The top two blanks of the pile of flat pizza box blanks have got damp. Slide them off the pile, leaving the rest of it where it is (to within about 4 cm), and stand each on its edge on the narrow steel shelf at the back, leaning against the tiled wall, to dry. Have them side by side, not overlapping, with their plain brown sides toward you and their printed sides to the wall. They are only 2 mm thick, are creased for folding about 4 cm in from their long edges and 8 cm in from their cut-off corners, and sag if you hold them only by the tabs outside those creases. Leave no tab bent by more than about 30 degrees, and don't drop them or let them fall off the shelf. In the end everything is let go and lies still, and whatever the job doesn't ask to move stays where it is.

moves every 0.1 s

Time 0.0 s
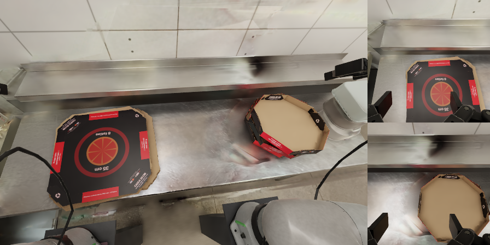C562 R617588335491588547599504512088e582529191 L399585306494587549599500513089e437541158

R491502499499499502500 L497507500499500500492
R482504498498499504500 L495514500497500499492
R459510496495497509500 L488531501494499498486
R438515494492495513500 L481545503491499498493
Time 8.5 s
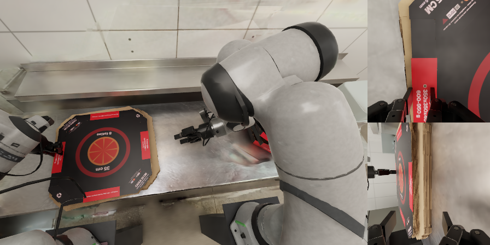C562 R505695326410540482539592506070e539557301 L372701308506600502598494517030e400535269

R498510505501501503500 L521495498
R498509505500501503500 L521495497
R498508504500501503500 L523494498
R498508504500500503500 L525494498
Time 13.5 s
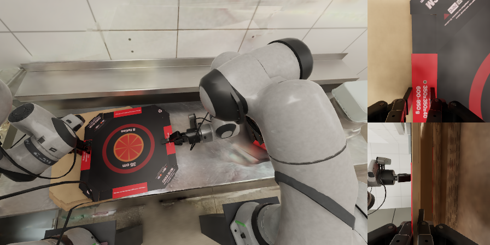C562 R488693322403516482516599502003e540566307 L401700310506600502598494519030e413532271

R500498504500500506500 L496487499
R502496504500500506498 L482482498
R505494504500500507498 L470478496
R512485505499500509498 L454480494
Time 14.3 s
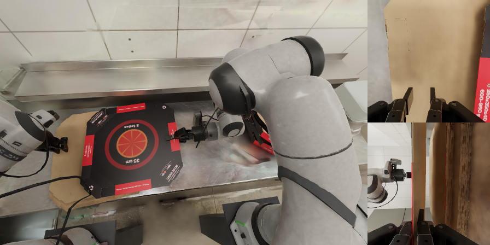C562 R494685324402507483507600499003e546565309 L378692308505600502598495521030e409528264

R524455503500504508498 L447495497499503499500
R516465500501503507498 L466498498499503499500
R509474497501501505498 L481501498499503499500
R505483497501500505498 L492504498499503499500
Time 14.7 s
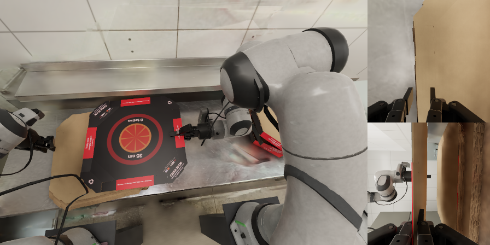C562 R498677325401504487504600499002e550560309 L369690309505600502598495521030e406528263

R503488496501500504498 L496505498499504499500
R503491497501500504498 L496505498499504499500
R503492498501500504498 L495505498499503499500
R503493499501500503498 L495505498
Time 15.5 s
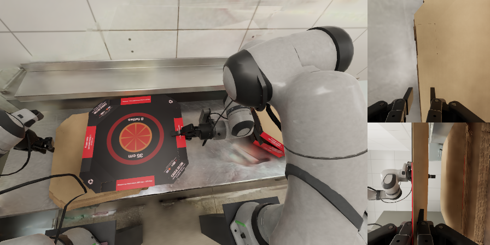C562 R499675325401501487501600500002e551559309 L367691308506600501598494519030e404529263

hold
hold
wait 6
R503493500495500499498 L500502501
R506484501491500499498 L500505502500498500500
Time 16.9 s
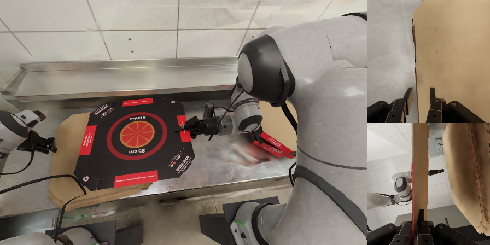C562 R503664325401500485503597478002e555551305 L368694308507600501598493520030e402531265

R515414522461502494498 L498520505501496501500
R508414526459502493498 L497517504500497501500
R500418531459502493498 L497512504
R495423534459501492498 L497509504
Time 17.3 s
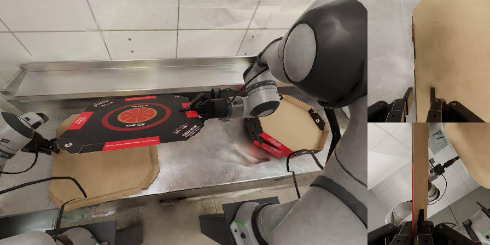C562 R506636334401497486507578438002e564532291 L368699309508600500597493522030e400534269

R483435537461501492498 L498507504501498502500
R473445540463501492498 L498505503501498502500
R456460545466501493498 L498504503501498502500
R440471551468501494498 L498503502501498501500
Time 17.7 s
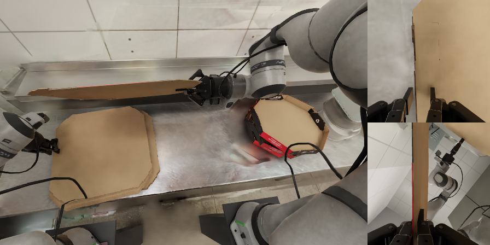C562 R500618344401498487510551415002e567524281 L368700309507600500597493522030e400535269

R430480555469501495498 L499503502501498501500
R426485557470501495498 L500503502
R425488559470501495498 L503503502
R426491561471502495498 L506502502
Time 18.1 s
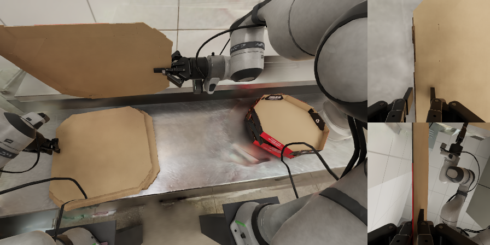C562 R482610354401499487512529405002e563525281 L368700309507600501597493523030e400535270

R425496563474502496498 L510501502
R424500563476502497498 L512500502
R422506563480501498498 L514500501
R421511563482501498498 L516499500
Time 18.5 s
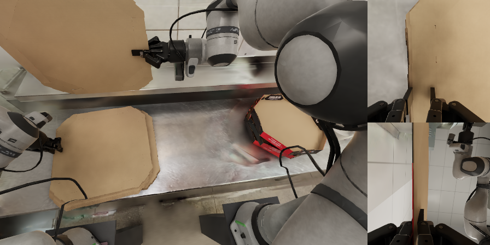C562 R463606369401499488511507401002e556531286 L370701311507600502597493523030e400535270

R419515563484501498498 L517499499
R418516563485501499498 L517498499
R419517561486500499498 L515498498
R422518559487500500498 L513497497
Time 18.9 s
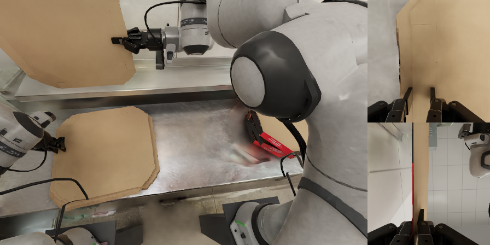C562 R443606383401500489511494401002e547543295 L373701312507600502597493523030e401535271

R435522550489500500498 L510497497
R448525541491501501498 L508497496
R464529529493501501498 L507497496
R475529521495501501498 L507497496
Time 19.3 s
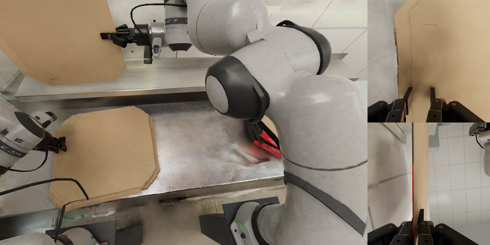C562 R430611395401501488511487402002e541558303 L374701312507600502597493523030e402535271

R482525515496501501498 L507497496
R485520512496501502498 L507497496
R487514510496501502498 L505496496
R489510509496501502498 L502496497
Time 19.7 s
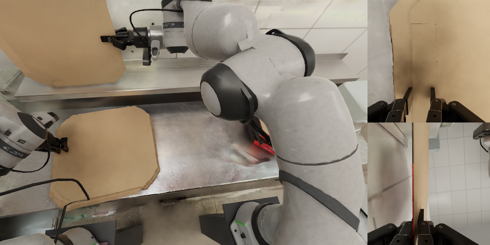C562 R428615396401501488512487402002e540563305 L376701311506600501597493524030e403535271

R490509507496501502498 L499497498
R490509505496501502498 L497497500
R490509505496501502498 L496498501
R490509504496501502498 L496498501
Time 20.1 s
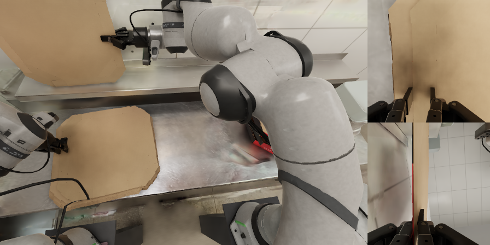C562 R428615397401500488512486402002e539565305 L376700311506600501597494524030e403534270

R491508503496501501498 L497499501
R493506502
R495503501
R497501500
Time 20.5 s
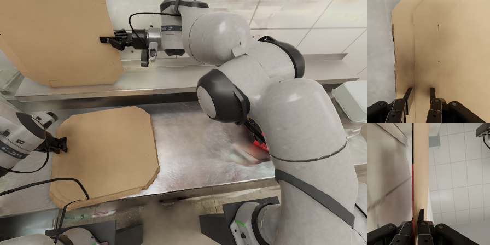C562 R426617398401499489511483402002e539568306 L376700311506600502597494524030e403534270

hold
hold
hold
hold
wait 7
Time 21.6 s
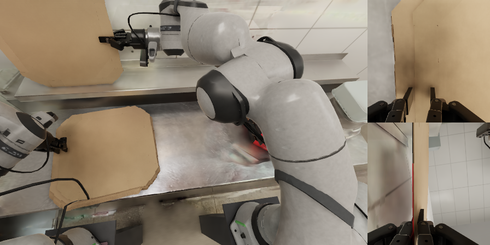C562 R425617398401499489511483402002e538568306 L376700311506600502597494524030e403534270

hold
hold
hold
hold
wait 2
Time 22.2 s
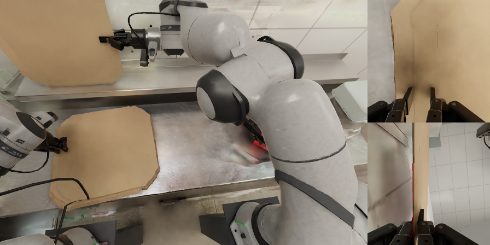C562 R425617398401499489511483402002e538568306 L376700311506600501597494524030e403534270

hold
hold
hold
hold
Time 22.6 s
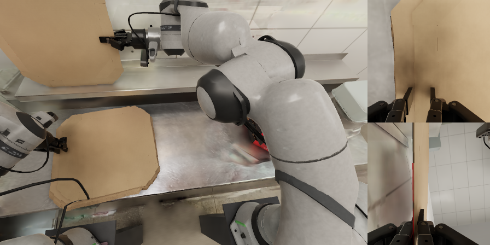C562 R426617398401500489511483402002e538567306 L376700311506600501597494524030e403534270

hold
R500500499501500501540
R500500499501500501540
R500500500501500501540
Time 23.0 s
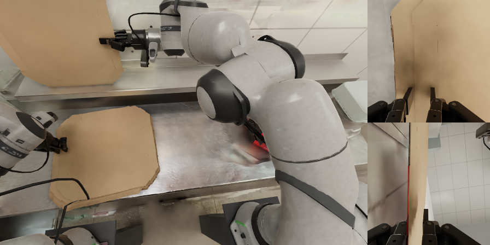C562 R426618398401500489511483402020e538567306 L376700311506600501597494524030e403534270

R499498500501500501540
R499497501501500501540
R499497501501500501540
R499497501501500501540
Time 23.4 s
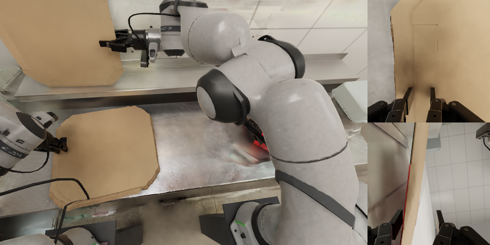C562 R426618398401500489511483402053e538567306 L376700311506600501597494524030e403534270

R499497501500500501536
R499498501500500501526
R499498501500500501517
R499499501500500501507
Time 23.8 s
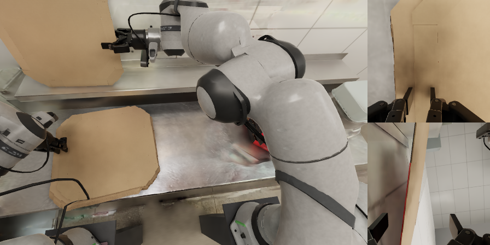C562 R426618398401500489511484402089e538567306 L376700311506600501597494524030e403534270

hold
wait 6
R510500502 L499500500
R519501504
R537501505 L498500499
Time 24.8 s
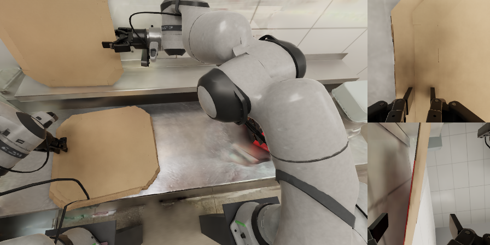C562 R427617400400499490510484402088e539567306 L376700311506600501597494524030e403534270

R552501504 L497500499
R560501490498499499500 L498501499
R564501478496499497500 L498502500
R563503460492500494500 L499502500
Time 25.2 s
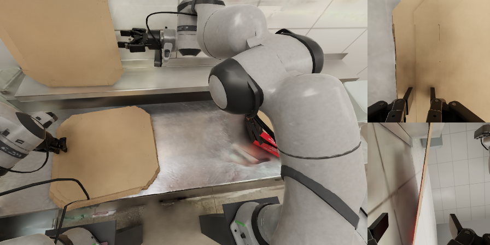C562 R442618401400497491509483402088e545562307 L375700311506600501597494524030e403534270

R561506441488499492500 L499502500
R563515434484499491494
R567522433481500490494
R573527437479501490492 L501501501
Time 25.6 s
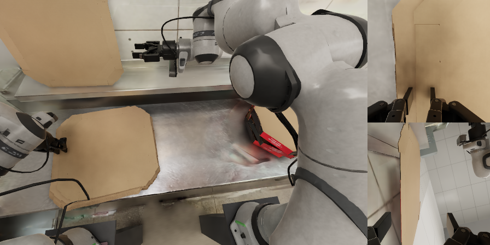C562 R456623391400502492507471404082e550550303 L375701311506600501597494524030e403535271

R576529440477501489500 L504500501
R576528442476501490494 L509500501
R574527444475501490500 L514499502
R572526445475501491494 L519498503
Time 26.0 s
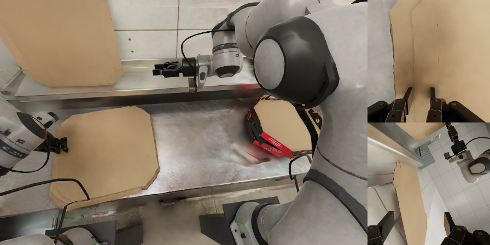C562 R477634378401511493501452412075e557541299 L376701311506600501597494524030e403535271

R571525446476501491500 L524497502
R568526447475501491495 L530496502
R565526448475501491500 L536496502
R551534448472501489500 L543496502
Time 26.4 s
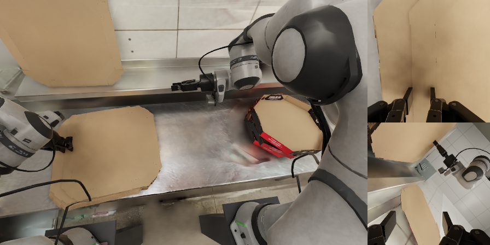C562 R496645366402518493493434425070e563538297 L381701312507600501597493522030e405535271

R538542449469502488500 L548496502
R524552449466502487500 L550496501501497501500
R516562450464502485500 L549496500501497501500
R513570452463502484500 L542497498501497501500
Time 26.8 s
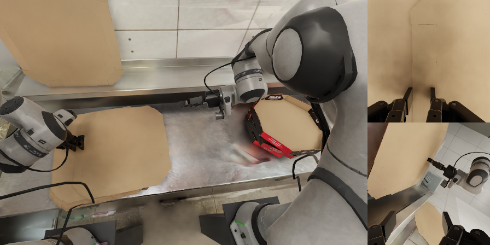C562 R506662351404526489482414453070e563540299 L393701315506600501597494522030e410534273

R511574452463502483500 L534497497
R505571457467501484500 L523497495
R501567461472501486500 L516498494
R493558470480499489500 L511499494
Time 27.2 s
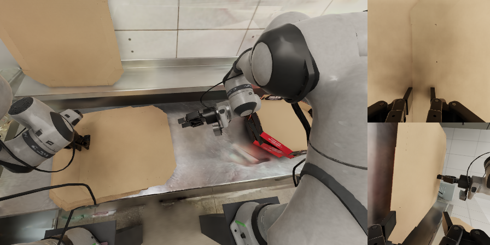C562 R507682338408534482469406482070e559548304 L398701315506600501597494522030e413534273

R487551479486499492500 L510499494
R487542490491499494500 L510499494
R489535497494500496500 L510499494
R494526501496500496500 L510499494
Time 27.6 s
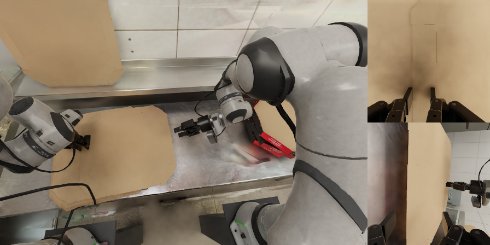C562 R503693333409535478466406490070e556555308 L398701315506600502597494523030e413534273

R498520503498500497500 L509499494
R500513504498500497500 L507499494
R500508504499501497500 L507499495
R500505503 L506499495
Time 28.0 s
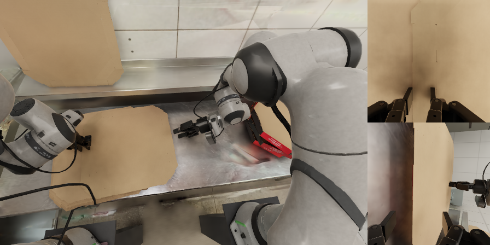C562 R503696333409536478466407491070e555558310 L399701315506600502597494524030e413534273

R500504502 L505499496
R501503501 L503499497
R501503501 L503499497
R500503501 L502499498
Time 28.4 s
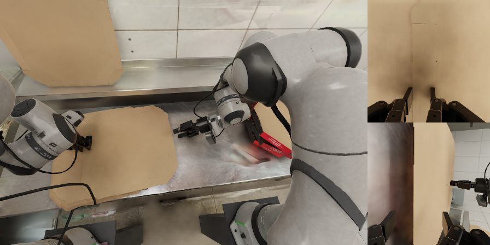C562 R503697334409537479465407491070e555558310 L400701314506600502597494524030e413534273

L502499498
L501499498
L501499498
L501499498
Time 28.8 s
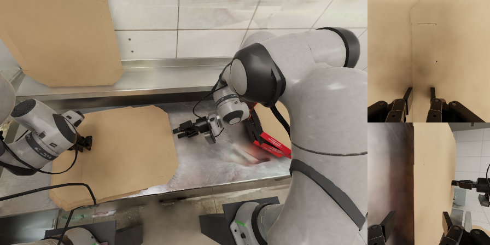C562 R502697334410538478463407492070e555558310 L400701314506600502597494524030e413534273

R502499501
R502499500
R502499500
R502499500
hold
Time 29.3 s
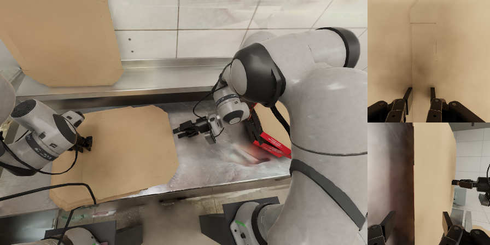C562 R503697334410538479463407492070e555558310 L401701313506600502597494524030e414534273

hold
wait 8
R494498495499500503500
R488498492498500506500
R479498489498500510500
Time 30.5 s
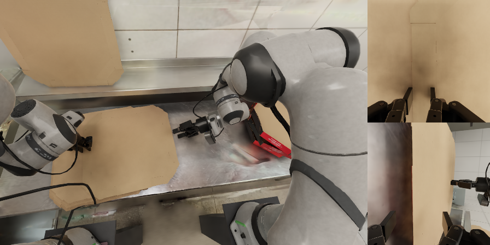C562 R502697333409536478465407492070e555559310 L401701313506600502597494524030e414534273

R473499488497500512500
R470502489497500514500
R469503493498501515500
R470504497498501514500
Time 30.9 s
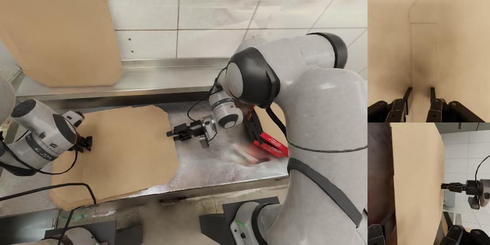C562 R493696328407526476474403496070e553562311 L401701313506600502597494524030e414534273

R471504500499502512500
R479504502500502509460
R485502504501502507460
R492499505501501506460
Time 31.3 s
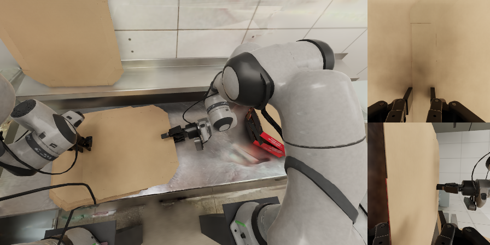C562 R488697327405521476479402497057e553566312 L401701313506600502597494524030e414534273

R495496506500501506460
R496494506500502507460
R497494505500501507463
R497494504500501507473
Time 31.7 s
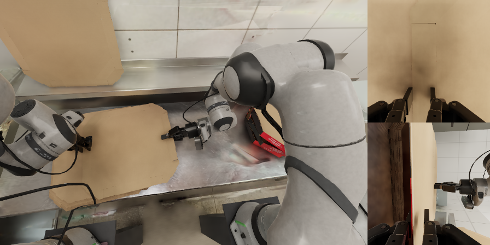C562 R487695328405518476482402497012e553566313 L400701313506600502597494525030e414534273

R497494503500501507483
R496494502500501507493
R497495502500500506500
R498496502500500506500 L499496500
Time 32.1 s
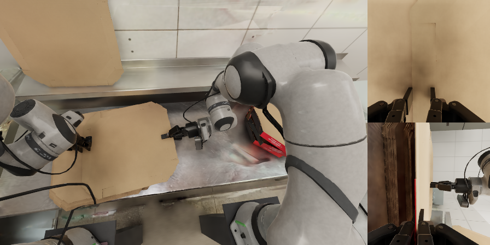C562 R487693328404515477485401498003e554566313 L400701313506600502597494525030e413534273

R498496502500500506500 L498492500
R501493502500500506498 L490483499
R504491503500500507498 L482474497500501499500
R511481504499500509498 L467470496499503499500
